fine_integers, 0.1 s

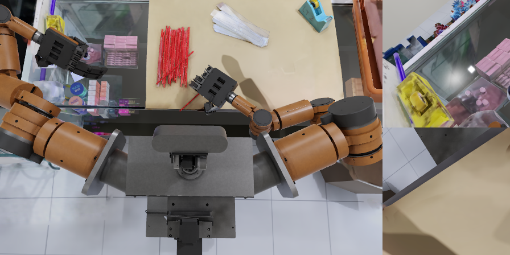R 274 -68 20, -5 -8 -100, -97 -25 7, 61, tips -96 -72 151, -115 -136 146, -88 -152 147, -37 -90 42, -19 -109 35. L 439 511 90, 57 1 -82, 2 -100 0, 151, tips -94 46 167, -183 207 115, -160 232 111, -37 90 43, -19 109 34. Camera -146 -6 1270, 22 1 -98, 1 -100 0
27442,-6800,1981,24108,-18675,148,6134,-9587,-7164,15091,-11540,-13643,14593,-8816,-15238,14653,-3747,-9041,4228,-1889,-10900,3462,43942,51097,9010,-29874,-211,-9416,15100,-9421,4590,16681,-18277,20719,11528,-15956,23159,11056,-3665,9041,4318,-1868,10925,3444

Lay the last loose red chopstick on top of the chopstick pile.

26848,-8028,1972,24982,-17492,220,6069,-9601,-7172,15086,-11522,-13628,14611,-8808,-15235,14674,-3742,-9037,4234,-1913,-10933,3458,43942,51097,9010,-29874,-212,-9416,15100,-9421,4590,16681,-18268,20713,11540,-15905,23119,11123,-3669,9042,4310,-1881,10933,3419
